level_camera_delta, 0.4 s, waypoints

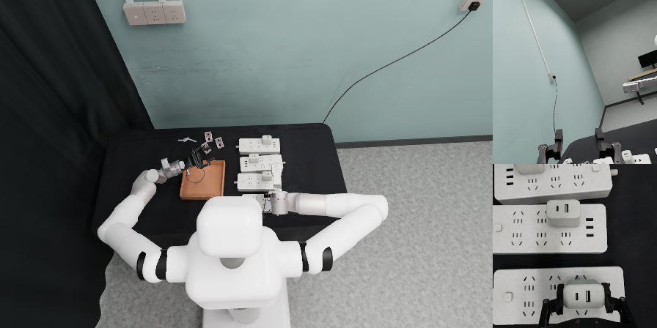R 111 1231 560, -1 86 52, 100 1 1, 48. L -171 1059 674, 91 -33 23, 34 32 -88, 43. Camera 1317, -1 86 51, 100 1 0

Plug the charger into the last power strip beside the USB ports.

R500504499500500500455 L500500500500500500501
